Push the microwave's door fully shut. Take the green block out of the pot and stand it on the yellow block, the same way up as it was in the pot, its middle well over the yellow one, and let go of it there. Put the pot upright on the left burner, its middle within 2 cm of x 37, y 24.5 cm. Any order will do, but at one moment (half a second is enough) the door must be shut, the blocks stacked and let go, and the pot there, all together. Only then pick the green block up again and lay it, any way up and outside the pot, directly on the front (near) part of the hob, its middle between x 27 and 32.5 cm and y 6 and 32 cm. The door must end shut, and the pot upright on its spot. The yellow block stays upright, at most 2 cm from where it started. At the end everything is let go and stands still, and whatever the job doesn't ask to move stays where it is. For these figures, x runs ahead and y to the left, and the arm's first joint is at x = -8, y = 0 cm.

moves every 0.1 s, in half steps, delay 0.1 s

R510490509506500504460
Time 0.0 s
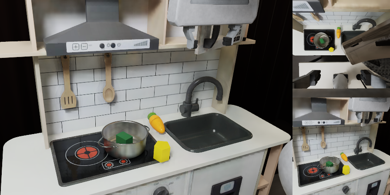C523 R538527388502600500591498542078e588471279

R521478517512500508460
R533468525518500512460
R543462529521498513469
R539462538525498513490
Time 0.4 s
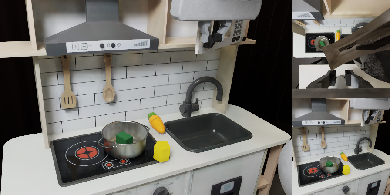C523 R540524391498600505591500541014e589471278

R530466543525498513500
R498480554525498511506
R470494561524496509505
R463506554518496505505
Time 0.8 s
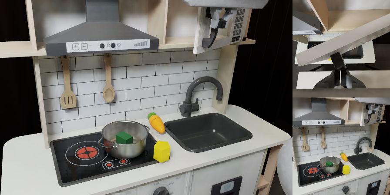C523 R542518397491598518591501541004e590473276

R450510564516498506500
R445510573517500508500
R452510569514502507500
R452510574512502508500
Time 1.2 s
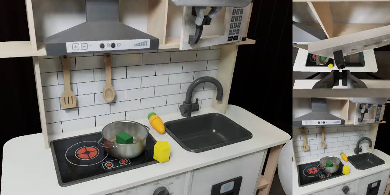C523 R535518404487595528590500543005e589471280

R452510578512504508500
R461510570507504506500
R473510558
R483508545
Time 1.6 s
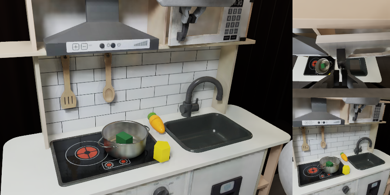C523 R529518413484593534590499543005e586467286

R486504537
R489502529
R491502524
R491502524
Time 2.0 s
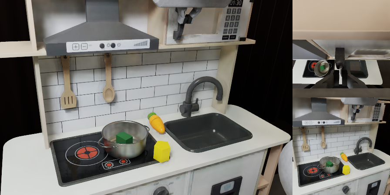C523 R527519415485593534590499543005e584466289

R491502524
R498510496
R504518470
R505520463
R503538442500496500500
R498554426499488498500
R495558425499484498500
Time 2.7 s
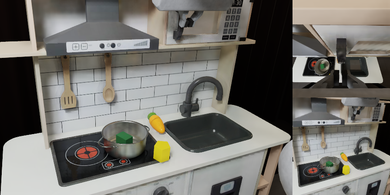C523 R528521412485593533590499544005e585467287

R484570430498474496500
R476578441499464494500
R476570456498468495500
R471576460497464493500
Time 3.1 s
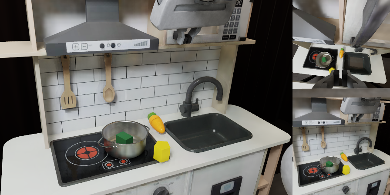C523 R526530403485594530584497554005e589469283

R470580461499462492500
R473570468499466494500
R470578467499464492509
R468582466498462490509
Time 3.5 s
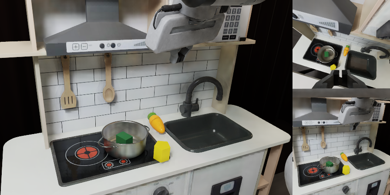C523 R522539398484595526574494567007e590469284

R472574471499466492506
R469580470498464490500
R469584470500462489500
R473574473500466491500
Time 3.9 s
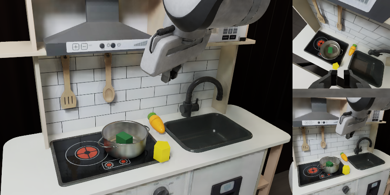C523 R518549393485596522562492578013e590467288

R472580471501464488500
R468584468501460488500
R472576471502464490500
R471576469502466490511
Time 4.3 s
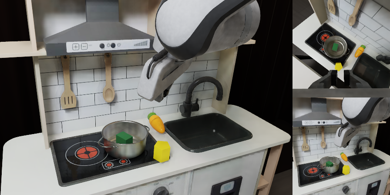C523 R513559389486597520547488587013e589465293

R473572473502468490511
R475568474502470490506
R479560477500474491500
R482552479501476493500
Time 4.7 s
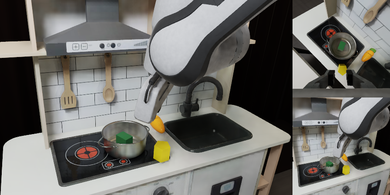C523 R510568385488597520534486593022e585464299

R484544483502480495500
R486538484502482495500
R489534485502484495500
R489532485501486497500
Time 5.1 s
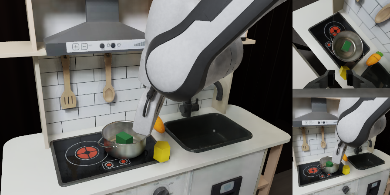C523 R508573383489597519525484596022e582462303

R490532487501486497500
R490532487501488497500
R492530486501488497500
R494524487501490497500
